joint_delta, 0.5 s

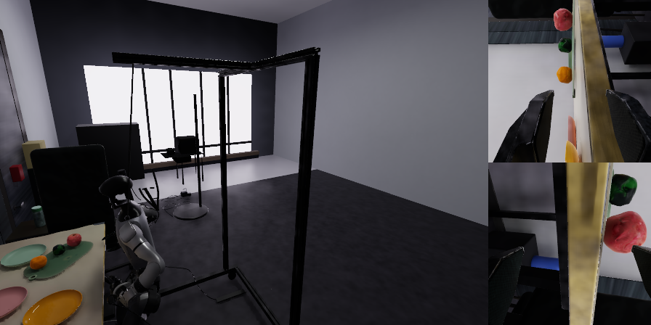R joints 33 -36 -13 16 -63 -33 -40, 145 -304 -15, 97 10 -23, 23 1 97, 82. L joints 24 41 -12 -3 101 -39 57, 108 80 8, 44 -90 0, 1 0 -100, 40. Camera -40 1221 850, -42 -87 -26, -90 44 0

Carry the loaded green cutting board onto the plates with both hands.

R505499501499501500501500 L503499493500501500500499
